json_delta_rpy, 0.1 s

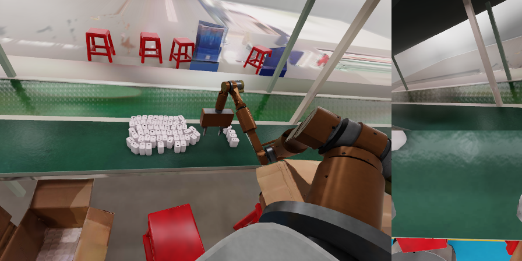R 606 -641 120, 0 0 -100, -48 -88 0, 75. L 691 457 507, 97 0 24, 8 -94 -34, 84. Base. Head -40 45. Camera 150 -35 787, 52 -54 -66, -62 -77 15

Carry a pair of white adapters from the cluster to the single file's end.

{"right": {"position": {"x": 12.8, "y": 26.2, "z": 1.2}, "rotation": {"roll": -0.1, "pitch": -0.2, "yaw": 0.7}}}
